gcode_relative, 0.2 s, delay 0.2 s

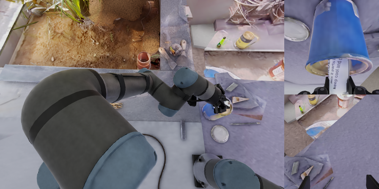R 223 -611 432, 35 -33 -88, -70 -71 -2, 88. L 290 -369 143, -10 -79 -61, 99 -12 0, 31. Camera 76 2 767, 37 3 -93, 4 -100 -1

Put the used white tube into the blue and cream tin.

T1 G91 G1 X0.0 Y0.0 Z0.0 A0.0 B0.0 C0.0 S87.6
T2 G91 G1 X0.0 Y-0.3 Z-0.3 A0.0 B0.0 C0.0 S0.0
